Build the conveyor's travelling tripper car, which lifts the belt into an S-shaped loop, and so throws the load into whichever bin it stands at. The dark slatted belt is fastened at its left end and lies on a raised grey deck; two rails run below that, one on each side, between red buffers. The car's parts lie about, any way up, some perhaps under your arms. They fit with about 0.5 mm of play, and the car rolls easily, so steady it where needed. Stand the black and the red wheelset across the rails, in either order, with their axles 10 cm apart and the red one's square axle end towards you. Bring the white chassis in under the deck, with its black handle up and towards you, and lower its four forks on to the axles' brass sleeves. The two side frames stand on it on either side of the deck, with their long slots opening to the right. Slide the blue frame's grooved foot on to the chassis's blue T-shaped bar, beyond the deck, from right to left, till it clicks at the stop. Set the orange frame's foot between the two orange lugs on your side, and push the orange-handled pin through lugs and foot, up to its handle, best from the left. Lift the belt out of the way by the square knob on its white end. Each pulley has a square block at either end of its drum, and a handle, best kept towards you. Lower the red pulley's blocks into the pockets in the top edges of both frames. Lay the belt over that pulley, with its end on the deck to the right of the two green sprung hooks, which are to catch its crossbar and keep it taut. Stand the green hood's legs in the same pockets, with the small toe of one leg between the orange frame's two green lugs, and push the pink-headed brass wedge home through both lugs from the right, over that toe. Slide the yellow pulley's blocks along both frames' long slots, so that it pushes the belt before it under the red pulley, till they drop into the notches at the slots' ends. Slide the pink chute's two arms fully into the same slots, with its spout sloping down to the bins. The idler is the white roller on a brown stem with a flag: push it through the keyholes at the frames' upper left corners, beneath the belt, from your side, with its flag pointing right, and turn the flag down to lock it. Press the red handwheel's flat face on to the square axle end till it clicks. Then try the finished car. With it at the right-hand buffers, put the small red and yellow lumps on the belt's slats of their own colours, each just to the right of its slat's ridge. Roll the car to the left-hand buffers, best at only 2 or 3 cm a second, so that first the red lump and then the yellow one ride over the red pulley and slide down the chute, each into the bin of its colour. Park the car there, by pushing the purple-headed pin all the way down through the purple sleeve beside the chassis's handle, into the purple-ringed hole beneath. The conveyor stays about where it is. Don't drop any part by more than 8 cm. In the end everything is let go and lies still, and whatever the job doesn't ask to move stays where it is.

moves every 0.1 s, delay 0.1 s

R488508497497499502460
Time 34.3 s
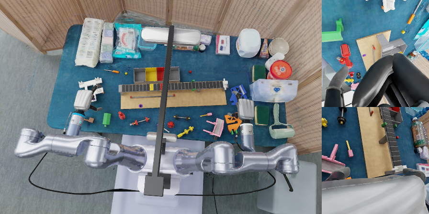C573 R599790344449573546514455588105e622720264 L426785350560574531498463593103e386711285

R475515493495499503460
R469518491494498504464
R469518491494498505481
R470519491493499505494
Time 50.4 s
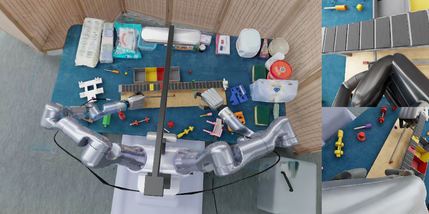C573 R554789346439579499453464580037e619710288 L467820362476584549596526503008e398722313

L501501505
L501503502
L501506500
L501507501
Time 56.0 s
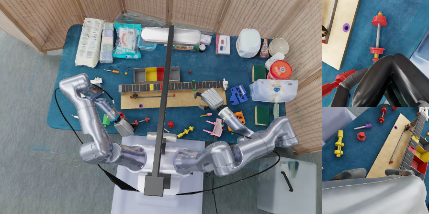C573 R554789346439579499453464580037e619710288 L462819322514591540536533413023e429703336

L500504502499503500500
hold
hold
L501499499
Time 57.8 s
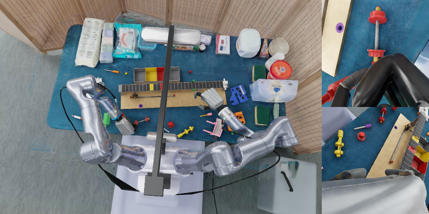C573 R554789346439579499453464580038e619710288 L463825325515591538533532411024e433710338

L499505501500501501488
L499503501500500500480
L500501501500500500486
L500501500500500500495
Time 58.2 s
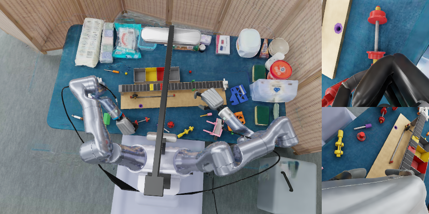C573 R554789346439579499453464580038e619710288 L462826325515591538532532411010e434710338

L500501500500500500495
L500501500500500500495
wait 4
L502487501500497499495
L504473502499495499495
L511478506498489497495
L517489507497483495495
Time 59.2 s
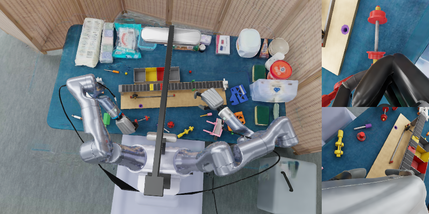C573 R554789346439579499453464580038e619710288 L464821326514591538538531413009e433707338

L517496506496481494495
L516498508496481494495
L516499508496481494495
L517499507496481494495
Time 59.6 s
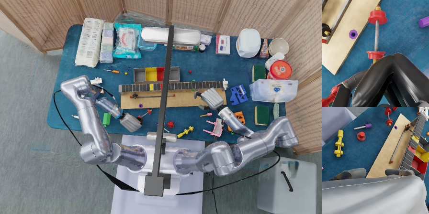C573 R554789346439579499453464580038e619710288 L471819329511593536565521427009e426709336

L517499506496481494495
L517499506496481494495
L517499506497481494495
L517499506497481494495
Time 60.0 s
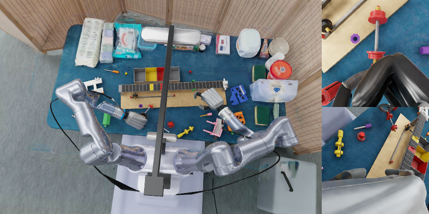C573 R554789346439579499453464580038e619710288 L477819332509594534581513444009e421712333

L516499505496481494495
L516499505496481494495
L517498506496481494495
L518498506495481494495
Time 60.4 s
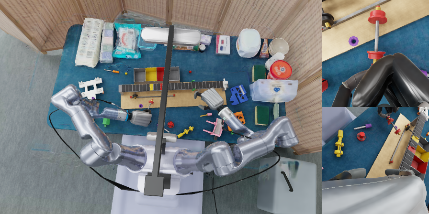C573 R554789346439579499453464580038e619710288 L484819335507595531596503471009e414718328

L517498506496482494495
L514499504497485495495
L512499503497488496495
L507498502498494498495
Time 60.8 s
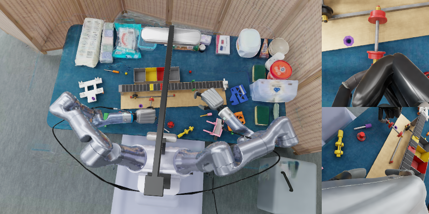C573 R554789346439579499453464580038e619710288 L489819337506596529600496493009e409724324

L506498502498495498495
L506499503499493498495
L507499503499493497495
L508499502498493497495
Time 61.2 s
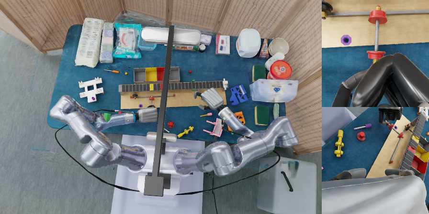C573 R554789346439579499453464580038e619710288 L491819337506596527600493501009e408728321

L507498504499492498495
L506498502499495498495
L503499500
L501499501
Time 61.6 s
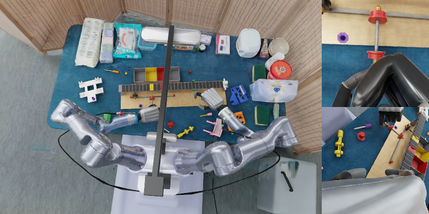C573 R554789346439579499453464580038e619710288 L493819338506596526599491507009e407731319

L500499502
L500499502
L500499502
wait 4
L500500511
L499500521
L498500528
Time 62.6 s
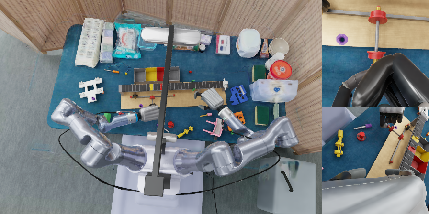C573 R554789346439579499453464580038e619710288 L493819342507596525599491508009e408730321

L498501528
L498501528
L498501525
L498502517
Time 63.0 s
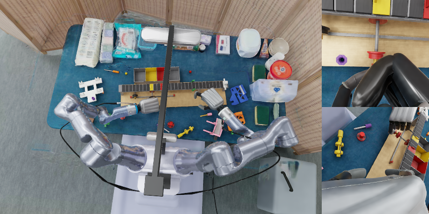C573 R554789346439579499453464580038e619710288 L493819351507596526599490508009e412728325

L498503512
L499504510
L500503511
L500502509
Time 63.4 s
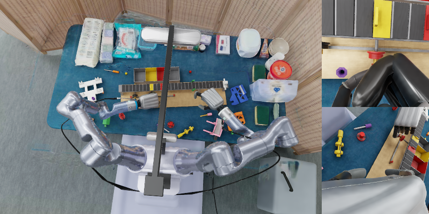C573 R554789346439579499453464580038e619710288 L492820357507596526599491508009e414727327

L499502507
L499502503
L500504500
L500507499
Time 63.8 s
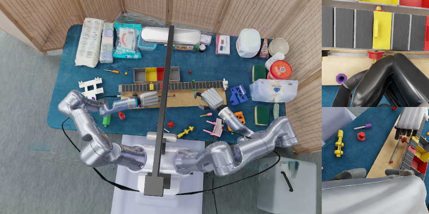C573 R554789346439579499453464580038e619710288 L492820360507596527599491508009e416728328

L500509500
L499507500
L499503499
hold
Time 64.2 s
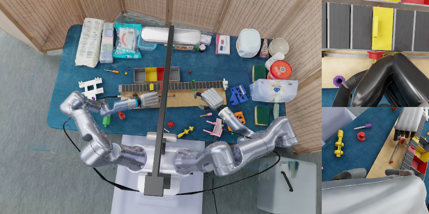C573 R554789346439579499453464580038e619710288 L492822360507596527599491508009e416729328

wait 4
L500502499
L500502499
hold
hold
hold
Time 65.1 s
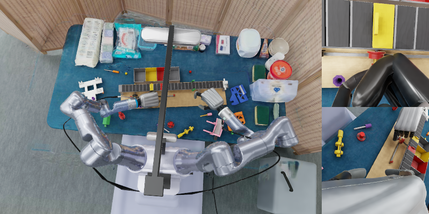C573 R554789346439579499453464580038e619710288 L492823360507596526599491508009e417730327

hold
L500502500
L500503500
L499502500
L498502500
L498502500
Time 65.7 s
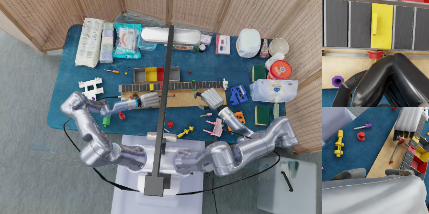C573 R554789346439579499453464580038e619710288 L493823360508596527599490508009e417730327

L498502500
L498502500
L498502500
L498502500
L499502500
L499502500499499501514
L499501500499499501512
L499500499499500501520
L501494499501500499515
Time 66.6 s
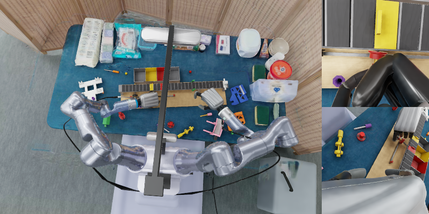C573 R554789346439579499453464580038e619710288 L492824360506596526599492509015e416730327

L500483497500500499508
L499472496
L490460506499495497500
L481453512497491495500
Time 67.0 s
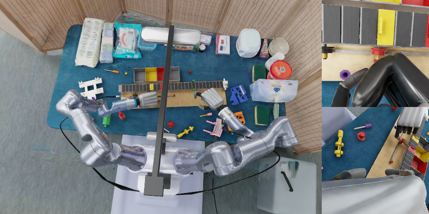C573 R554789346439579499453464580038e619710288 L490817359506597525599491510023e413723327

L475459517496486497500
L476466517495483498500
L479478512493482500500
L481486511493482501500
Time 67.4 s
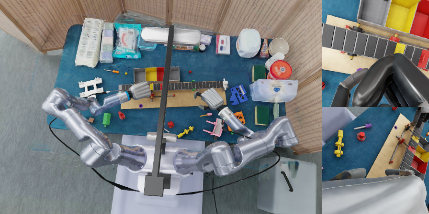C573 R554789346439579499453464580038e619710288 L480802365504598520594490531023e406711324

L485492507492483501500
L486494506493483502500
L486496504494482503500
L486495503494482502500
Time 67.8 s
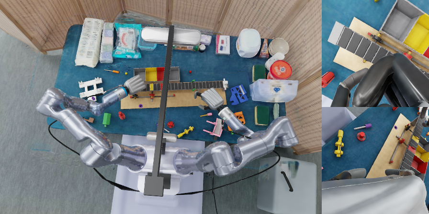C573 R554789346439579499453464580038e619710288 L471800369496599510583498556023e405705322

L483496502494482502500
L480497501495482504500
L478497499496482505500
L476497498497482505500
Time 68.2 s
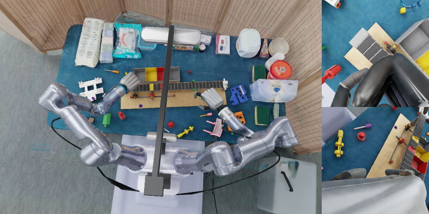C573 R554789346439579499453464580038e619710288 L462799370489599500565507576023e410700325

L473498497497482505500
L472498496498483506500
L472498494498483507500
L472499493498482507500
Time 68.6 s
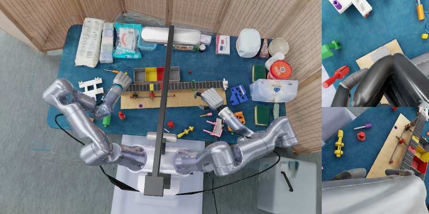C573 R554789346439579499453464580038e619710288 L448799368480598491538516591023e415698329

L473501492498483507500
L474502492499483507500
L477504490499483508500
L479506490500483509500
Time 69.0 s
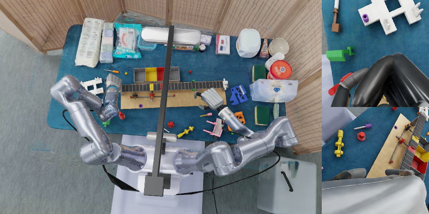C573 R554789346439579499453464580038e619710288 L437800365473595483514521597023e420700332

L485510488500486509500
L490513486500488508500e519532509
L495511488500491506500
L498509490500493506500
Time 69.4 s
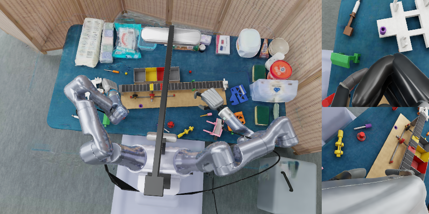C573 R554789346439579499453464580038e619710288 L430804360466591477492521597023e428710336

L499508491501495505500
L502508493501496503500
L500506494500497503500
L500505495500497503500
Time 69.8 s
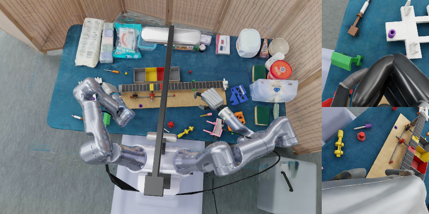C573 R554789346439579499453464580038e619710288 L429808356461589475483520596023e433718338

L501505495500497503500
L501505495500497502500
L501504495500498502500
L501502497
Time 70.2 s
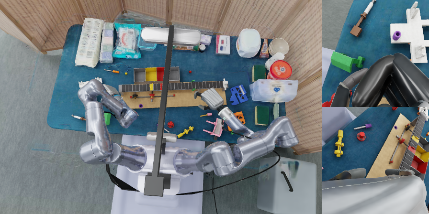C573 R554789346439579499453464580038e619710288 L428810354459587473478519596023e436721338

L502501499
hold
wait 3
L495500513
L489500526
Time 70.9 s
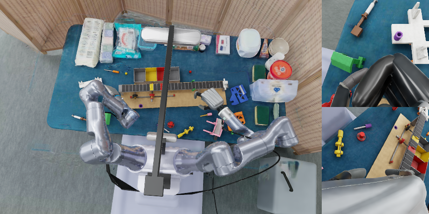C573 R554789346439579499453464580038e619710288 L428811355458587472478520595024e436721338

L484499535
L488500522
L488501522
L485503527
